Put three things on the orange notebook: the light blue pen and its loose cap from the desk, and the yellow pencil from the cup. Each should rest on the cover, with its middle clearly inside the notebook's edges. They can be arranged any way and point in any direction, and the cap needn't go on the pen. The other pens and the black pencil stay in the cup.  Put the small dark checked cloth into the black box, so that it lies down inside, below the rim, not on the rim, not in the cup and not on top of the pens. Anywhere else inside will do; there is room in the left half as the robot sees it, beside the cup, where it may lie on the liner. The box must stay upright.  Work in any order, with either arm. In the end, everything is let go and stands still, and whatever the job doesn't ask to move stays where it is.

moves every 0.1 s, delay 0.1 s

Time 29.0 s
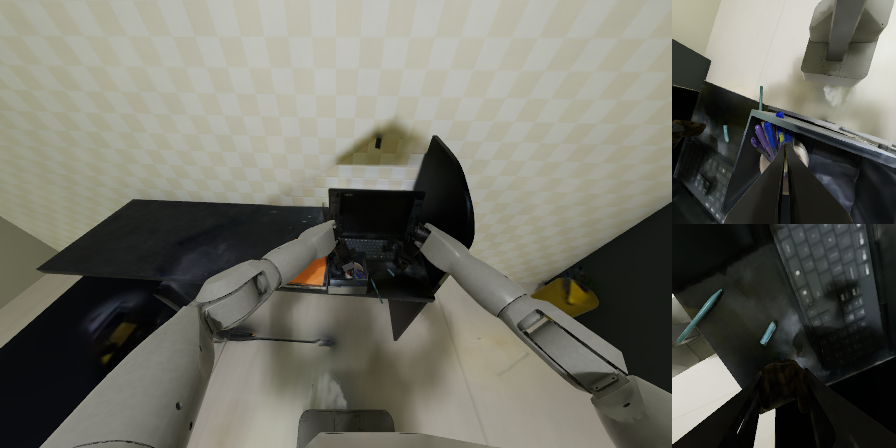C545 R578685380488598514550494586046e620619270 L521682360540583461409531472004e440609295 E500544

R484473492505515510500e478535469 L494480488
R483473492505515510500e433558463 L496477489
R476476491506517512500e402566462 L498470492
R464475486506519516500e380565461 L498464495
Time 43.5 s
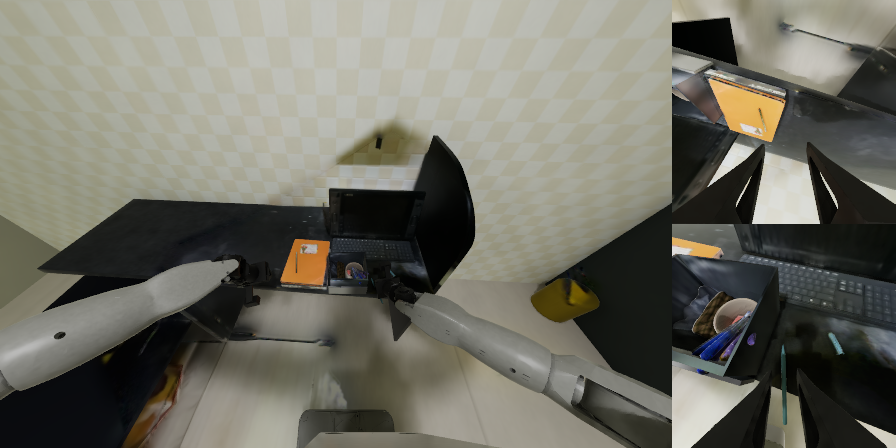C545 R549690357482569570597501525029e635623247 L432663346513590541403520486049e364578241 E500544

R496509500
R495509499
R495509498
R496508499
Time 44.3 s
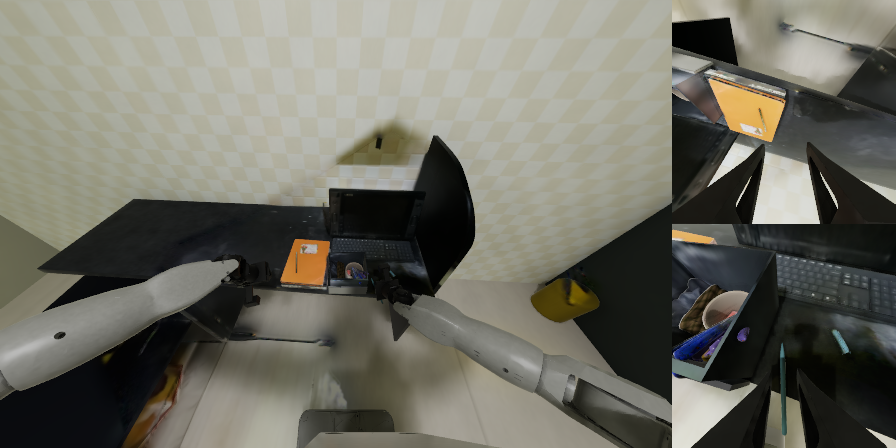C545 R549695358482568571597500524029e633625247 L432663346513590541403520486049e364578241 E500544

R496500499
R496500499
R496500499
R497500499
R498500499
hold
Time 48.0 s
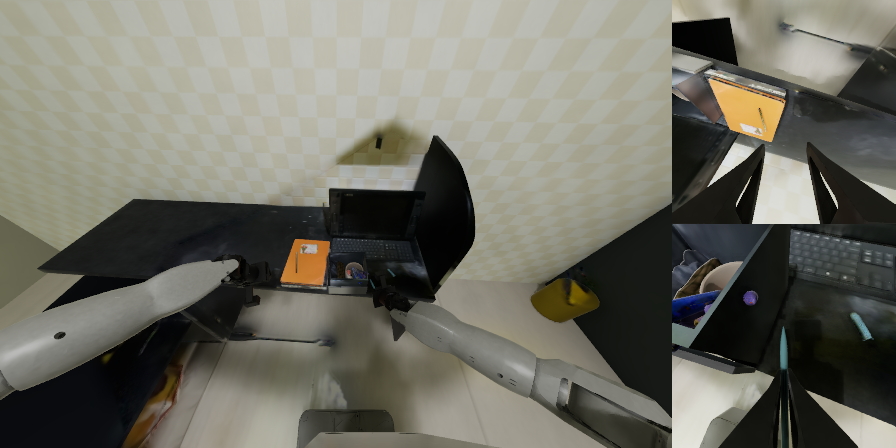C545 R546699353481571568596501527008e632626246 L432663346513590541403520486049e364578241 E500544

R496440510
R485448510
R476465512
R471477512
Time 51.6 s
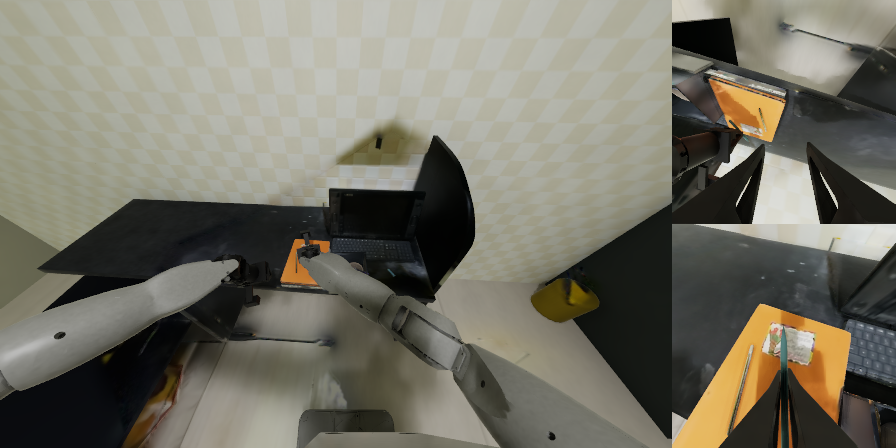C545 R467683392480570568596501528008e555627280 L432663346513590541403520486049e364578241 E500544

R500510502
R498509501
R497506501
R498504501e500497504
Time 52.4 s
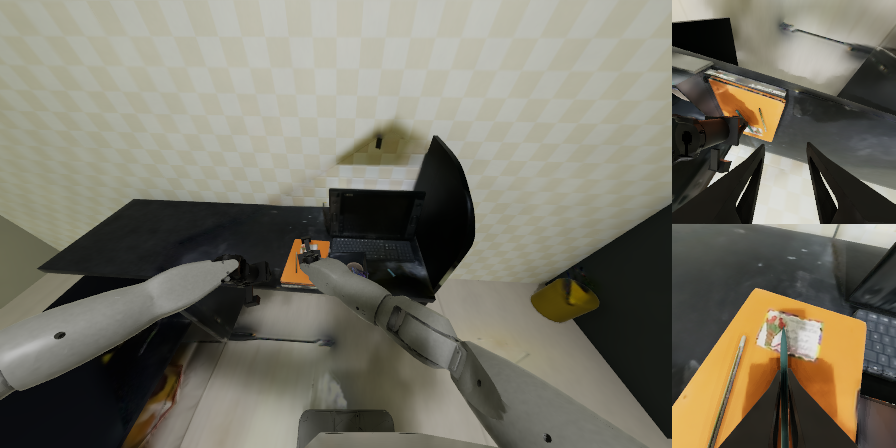C545 R468692392481570568596500527008e553626280 L432663346513590541403520486049e364578241 E500544

R499499502
R498496502
R498496502501500501519
R499496502501500501519
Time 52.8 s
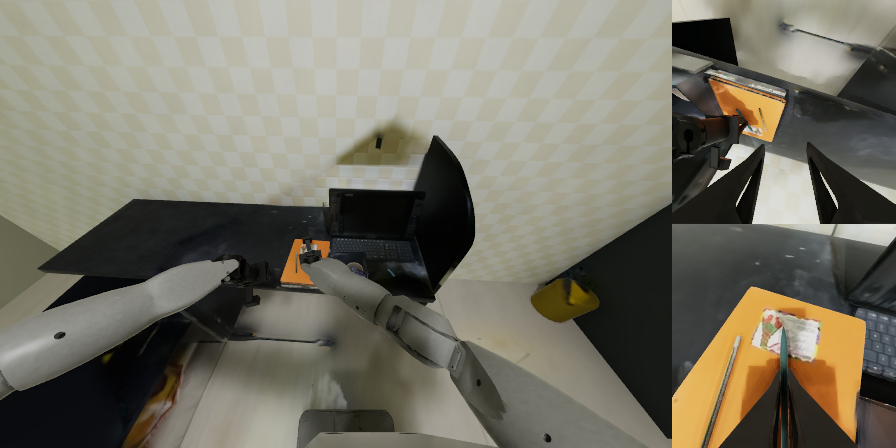C545 R468693392481570568596500527009e552626280 L432663346513590541403520486049e364578241 E500544

R499497502501500500516
R500498501
R500498501
hold
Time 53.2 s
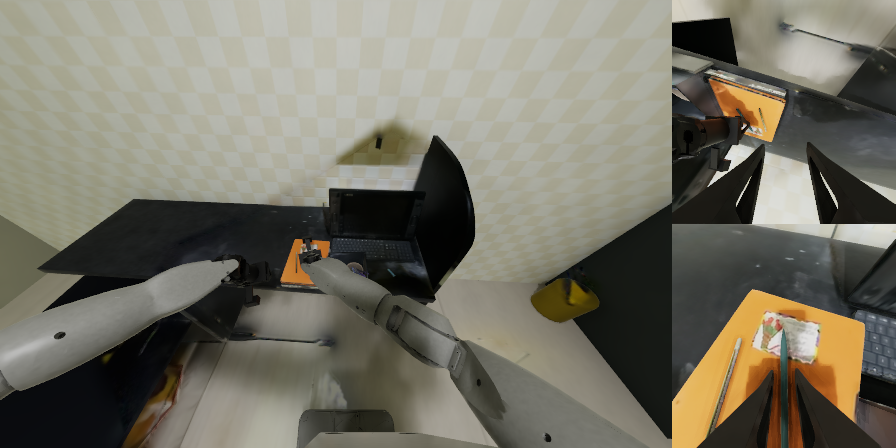C545 R468692393481570569596500527025e553626280 L432663346513590541403520486049e364578241 E500544

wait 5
R505477500
R511454499
R520455499500499501505
R534473501499499500505
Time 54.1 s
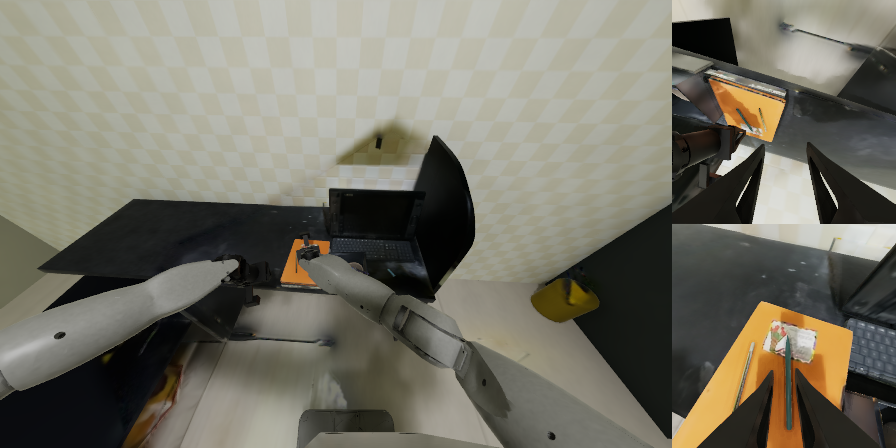C545 R467680391479569569596500528026e558626280 L432663346513590541403520486049e364578241 E500544

R540495498498499498500
R541505495498498498500
R537507494497498499500
R535506493497498499500
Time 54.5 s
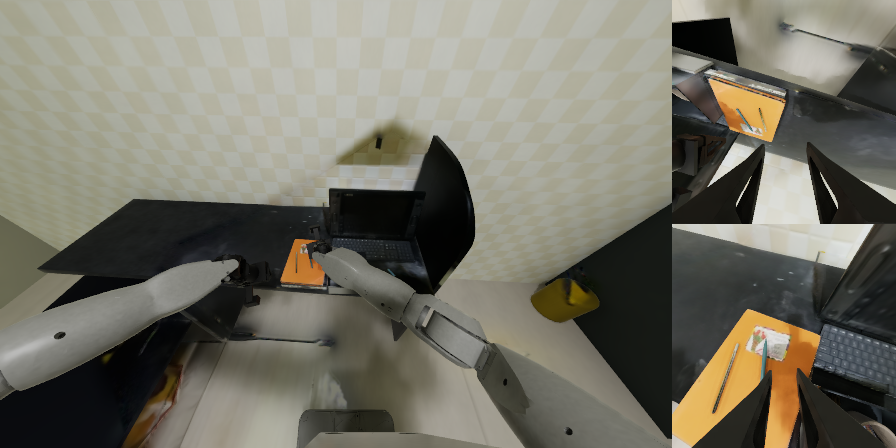C545 R480674392479569569595499530029e571627281 L432663346513590541403520486049e364578241 E500544

R534504495498498499500
R533503495498498500500
R536504495498498499500
R537504495498498499500
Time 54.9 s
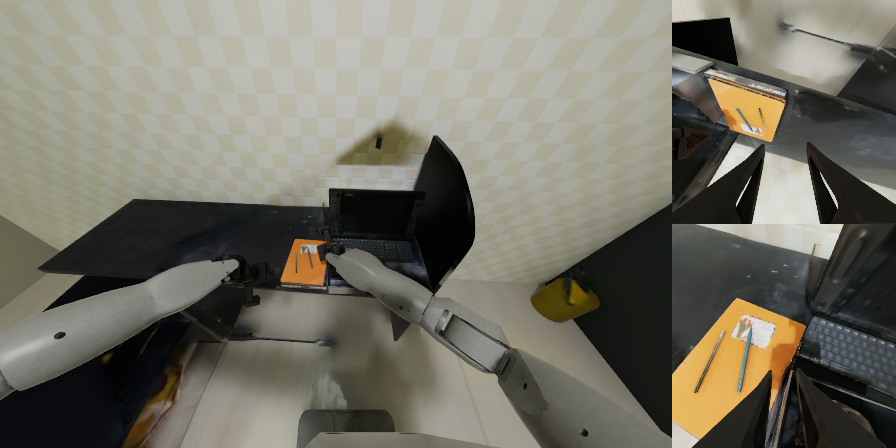C545 R491674389477571567594499534029e582628279 L432663346513590541403520486049e364578241 E500544

R536505495498498499500
R535504495498498499500
R535504494498498499500
R535503494497498499500
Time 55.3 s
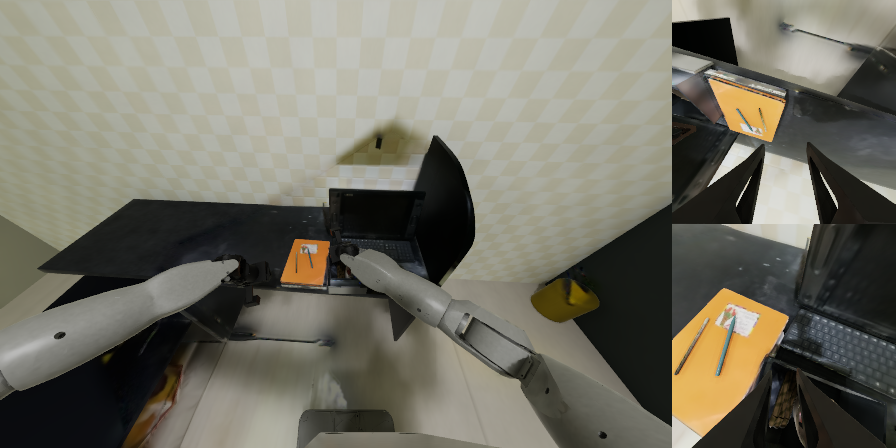C545 R504675387475572565593499537029e595627276 L432663346513590541403520486049e364578241 E500544

R536504494497498499500e534490497
R536503495e534488498
R537503496499498499500
R536499498499498499500
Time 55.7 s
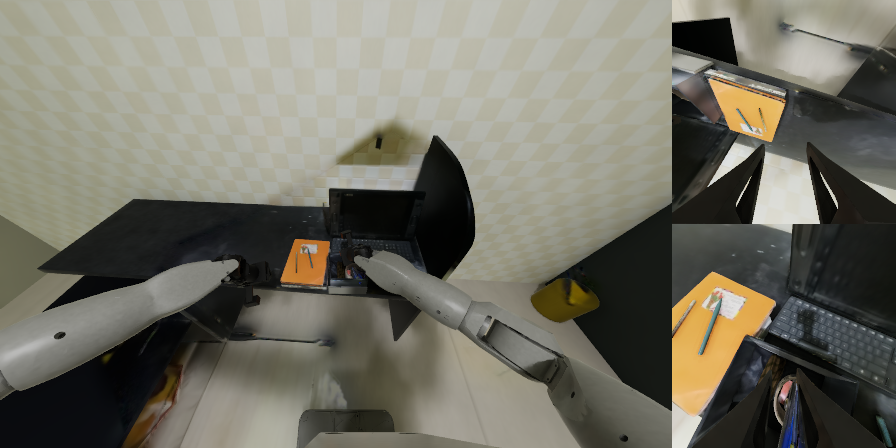C545 R514677384473574561592500540029e605624275 L432663346513590541403520486049e364578241 E500544

R536498498499498499500
R535500497499498499500
R535501496498498499500
R536501496
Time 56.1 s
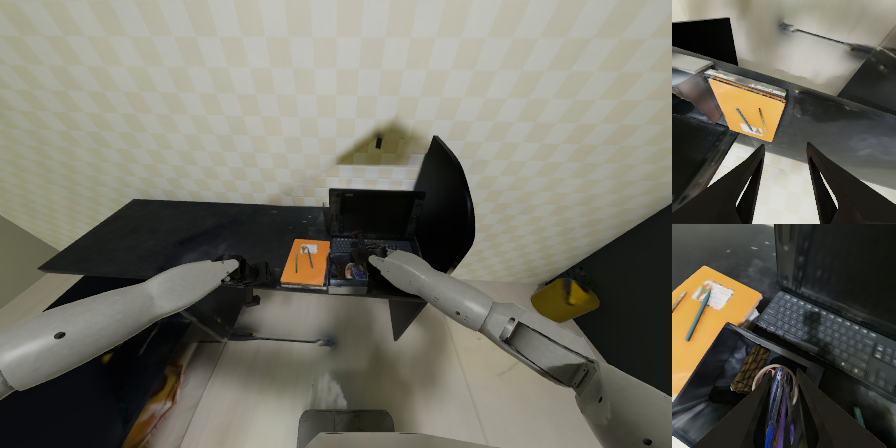C545 R525676383471575560590500543029e615621273 L432663346513590541403520486049e364578241 E500544

R536501496498498498500e529483496
R535501495498498498500e529481497
R536499497499498499500
R537497500500499500500
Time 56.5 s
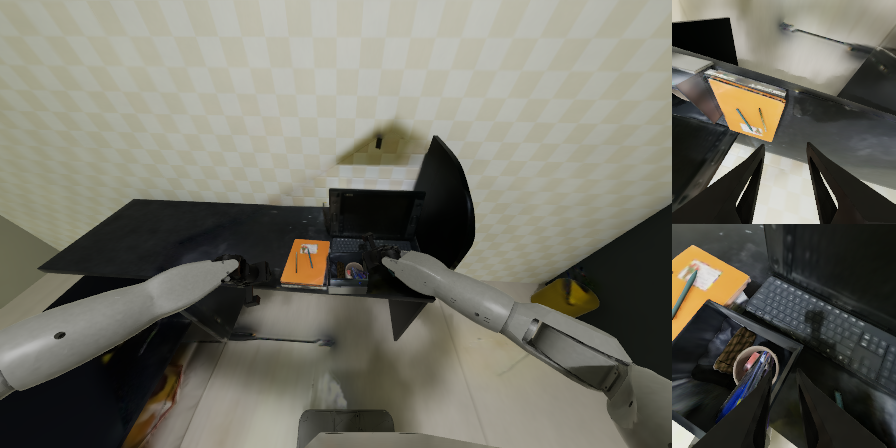C545 R537677381471577557589500546029e625616271 L432663346513590541403520486049e364578241 E500544

R536502498499498499500
R535505497498498498500
R534508496498498499500
R534509498
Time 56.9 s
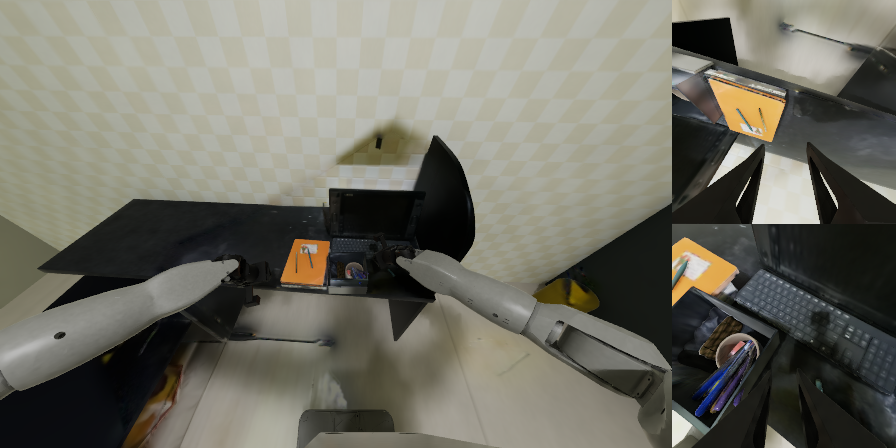C545 R549678379468578554587501550029e633611268 L432663346513590541403520486049e364578241 E500544

R534512498499499499500
R533516498
R530519498499499499500
R528520498499499499500
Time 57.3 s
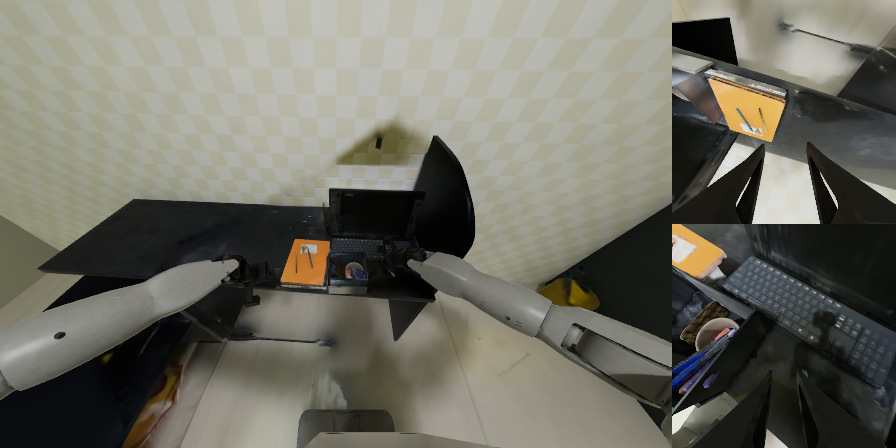C545 R558682379467578553586501551029e637609265 L432663346513590541403520486049e364578241 E500544

R519514498
R517512499
R515513499499499499500
R515514499
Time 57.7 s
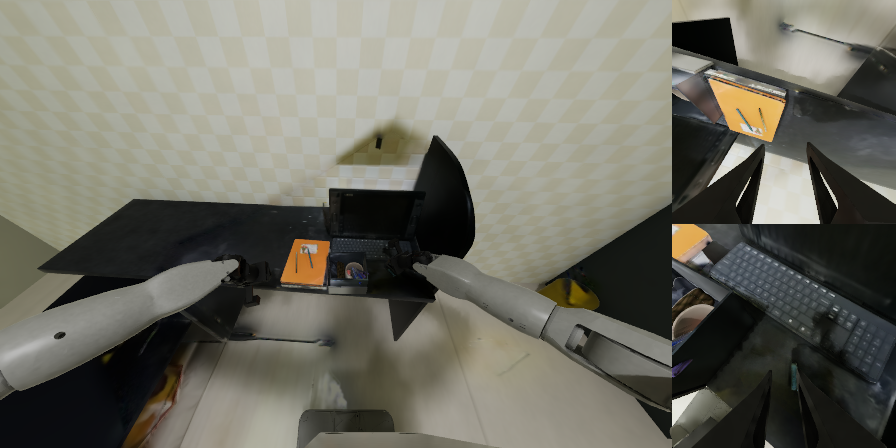C545 R565687379467578553585500553029e639608264 L432663346513590541403520486049e364578241 E500544

R514510499
R508507500
R506509499
R505510499
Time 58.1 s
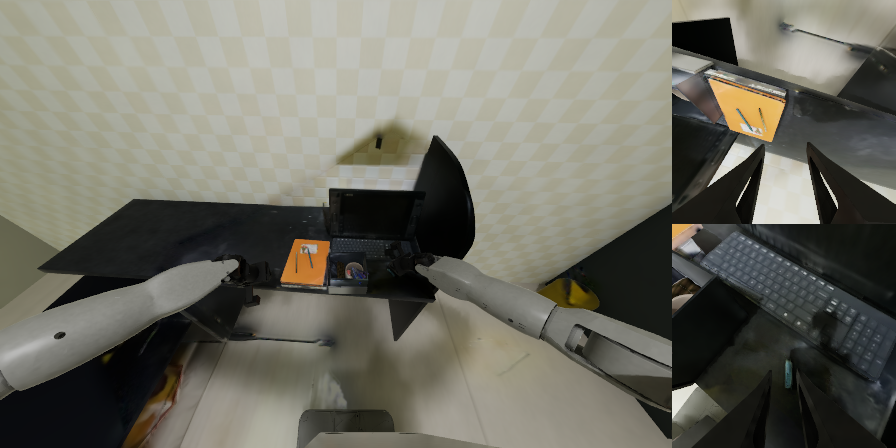C545 R568690379468579552585500553029e639608264 L432663346513590541403520486049e364578241 E500544

R504511498
R501511497
R500510498
R501509498
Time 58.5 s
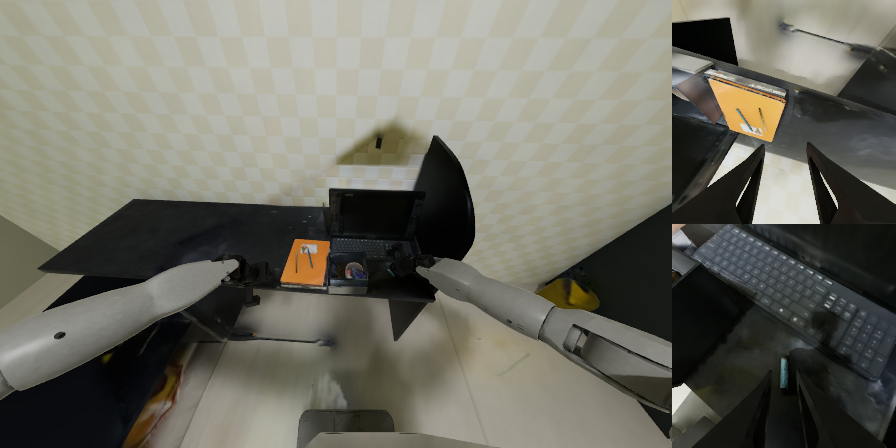C545 R570693379468579552585499552029e638609264 L432663346513590541403520486049e364578241 E500544

R501507498
R500504498
R499502498
R500502498
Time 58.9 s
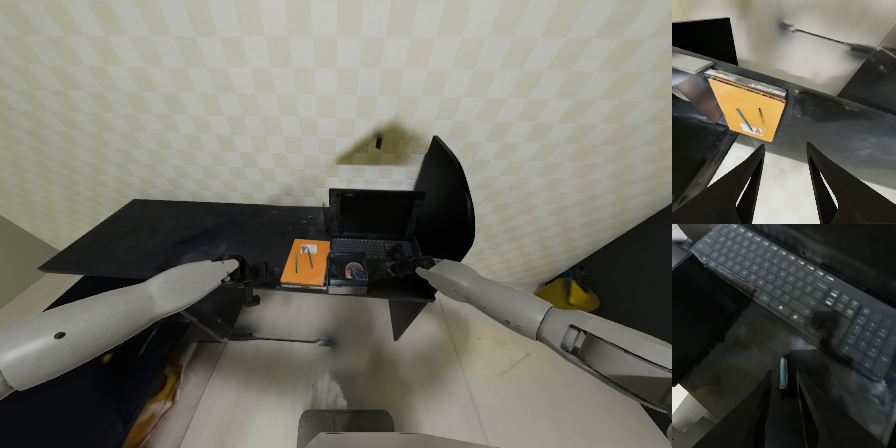C545 R570695379468579552585500552029e638609264 L432663346513590541403520486049e364578241 E500544

R500502498
R500502499
R500502499
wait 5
R500509500
R501517500
R500515499
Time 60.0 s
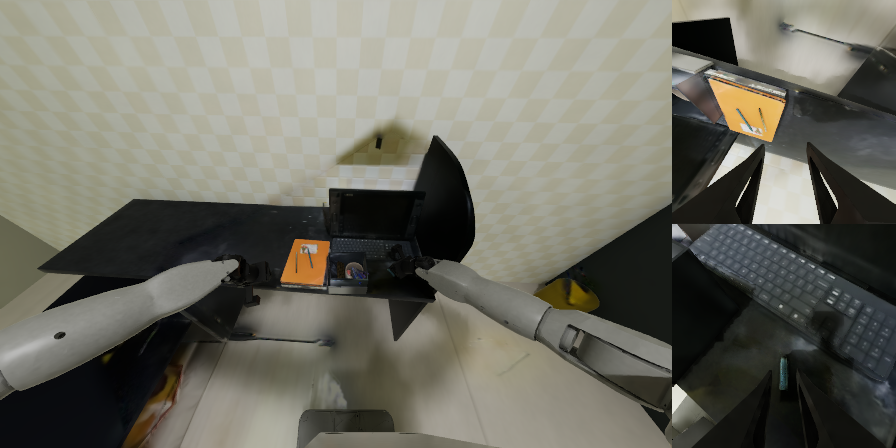C545 R570697379468579552585500552029e637610264 L432663346513590541403520486049e364578241 E500544

R498515497
R499512500
R500512501
R500510500
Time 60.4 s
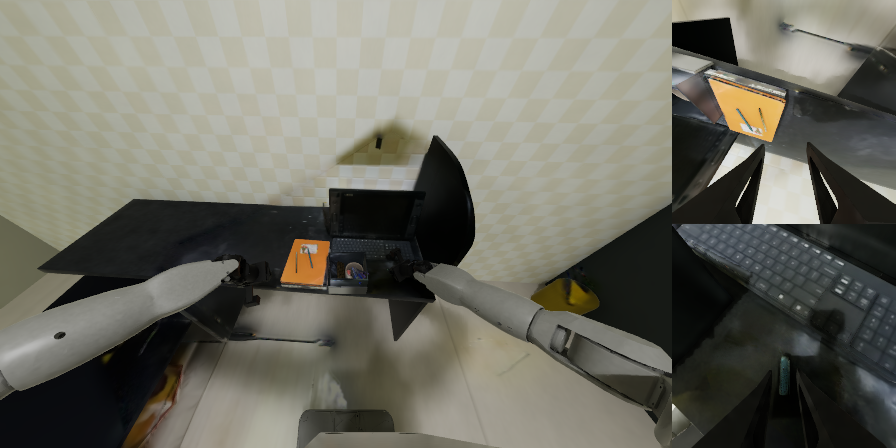C545 R570704379468579552585500552029e634612265 L432663346513590541403520486049e364578241 E500544

R500509499
R500507500
R500506500
R500506500
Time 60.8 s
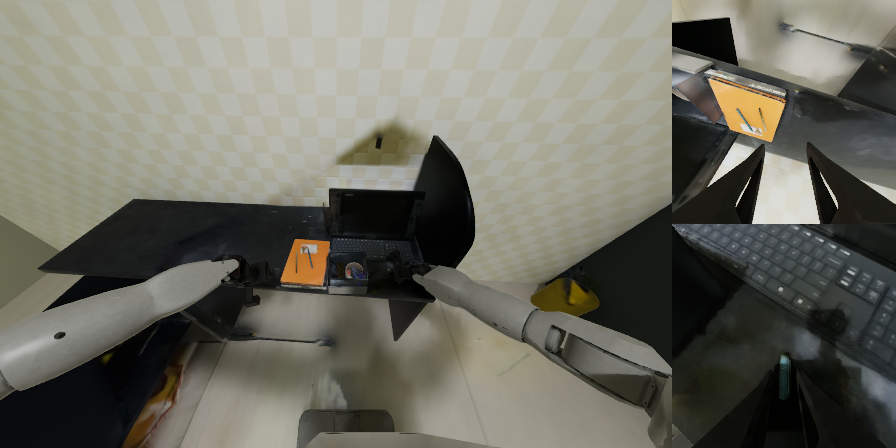C545 R570706379468579552585500552029e633613265 L432663346513590541403520486049e364578241 E500544

R500507500
R500506500
R499503500
R499503500
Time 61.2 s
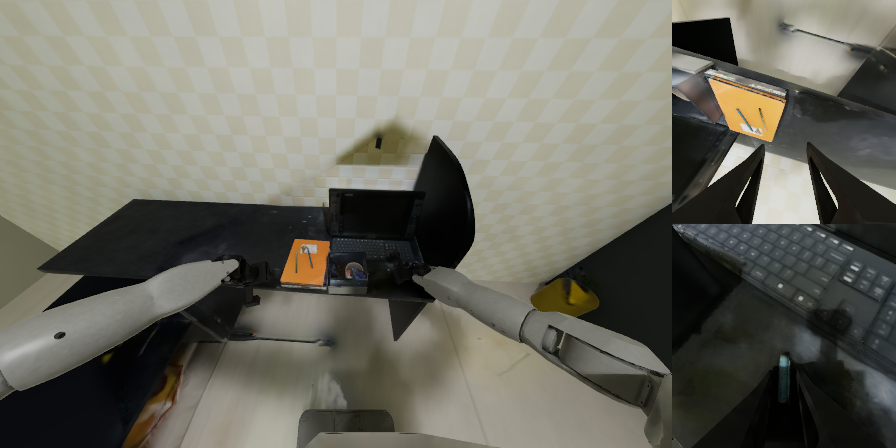C545 R570708379467579552585500553029e632614265 L433663346513590541403520486049e364578241 E500544

R500503499500500500471
R501502499500500499471
R503503500501501499484
R504503501501501498488
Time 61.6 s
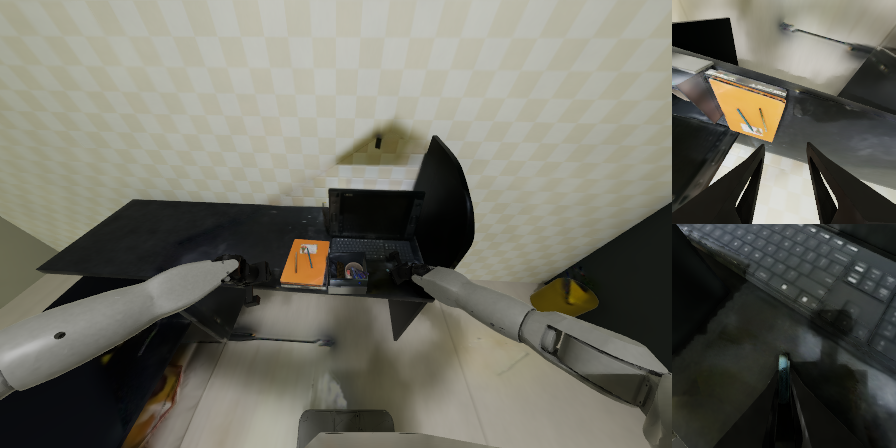C545 R569708378466579551584502554012e632614265 L432663346513590541403520486050e364578241 E500544

R504503500500501498488
R504503500500501498488
R504502500
R504502500
R504502500
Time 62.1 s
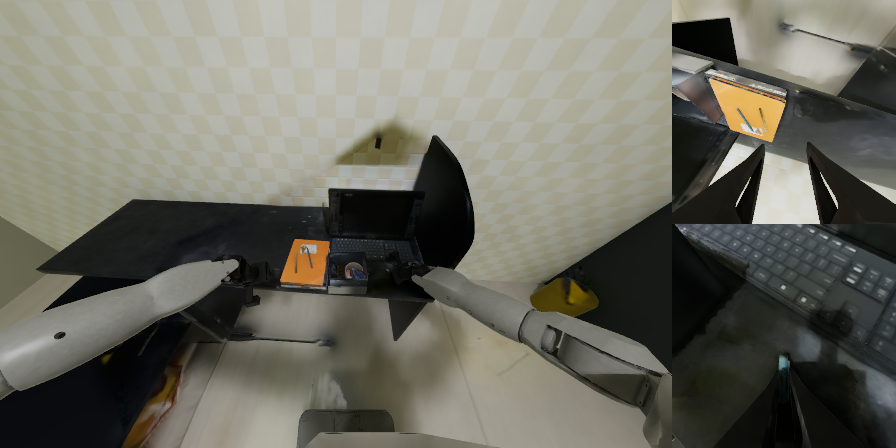C545 R569708379466578552585501553012e632614265 L432663346513590541403520486050e364578241 E500544

R503502500
R503503500
R503502500
R503502500
R503502500
R503502500
R503502500
R503502500
R503502500
R503502500
R499478500
R495455499
R485438499500500502490
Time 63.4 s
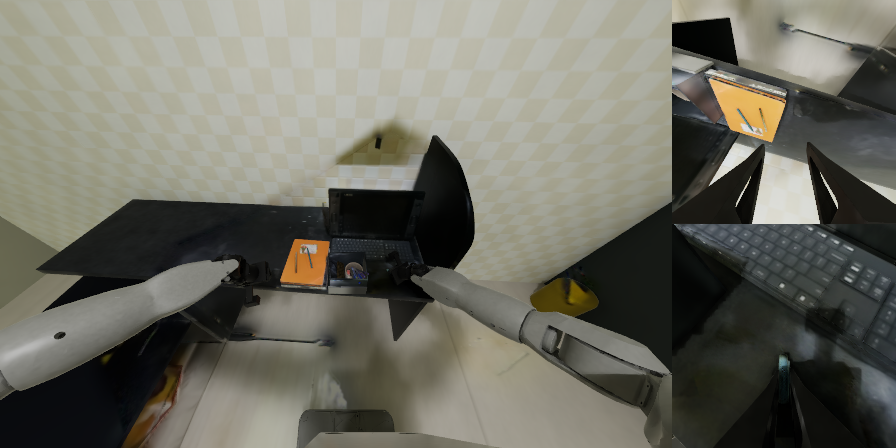C545 R567704376469580551585500553012e634613265 L432663346513590541403520486050e364578241 E500544

R485432505
R479443505501502501490
R472456500
R468472498
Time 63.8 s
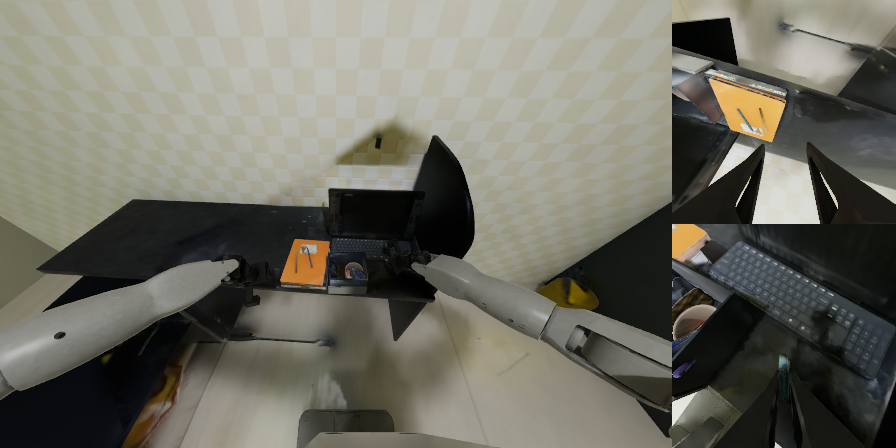C545 R562681379471579554587498550012e638609265 L432663346513590541403520486050e364578241 E500544

R465483496
R464488497500500502490
R465490498
R464492498
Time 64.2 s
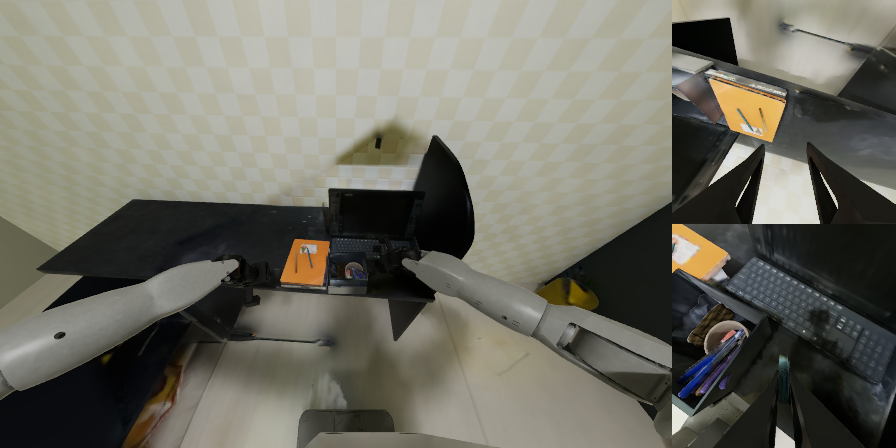C545 R550678378471579554587498549012e634611267 L432663346513590541403520486050e364578241 E500544

R464496497
R464497497499500502490
R464497497e483503513
R464497497e484502514
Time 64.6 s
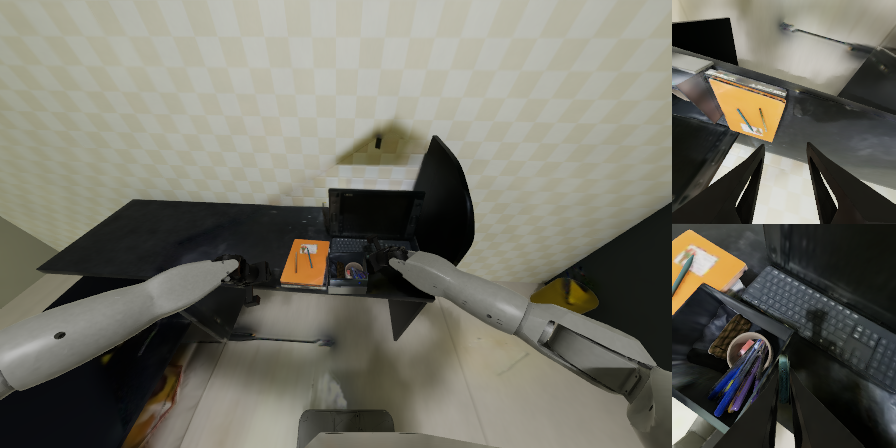C545 R539678377471579554587499549012e628614270 L432663346513590541403520486050e364578241 E500544

R466495499500500501490
R467491504
R465492502
R464495499
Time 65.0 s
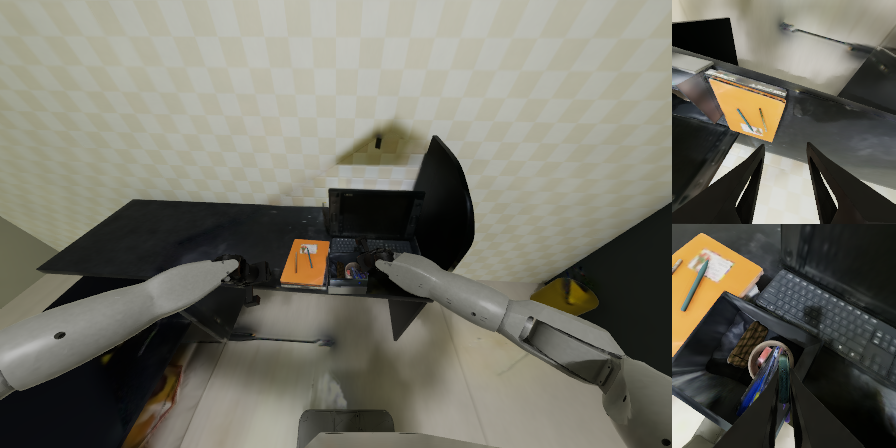C545 R526678376472579554587498548012e620616274 L432663346513590541403520486050e364578241 E500544

R465496498499500502490e481501513
R466496498e481499514
R466493501500501502490
R466492503
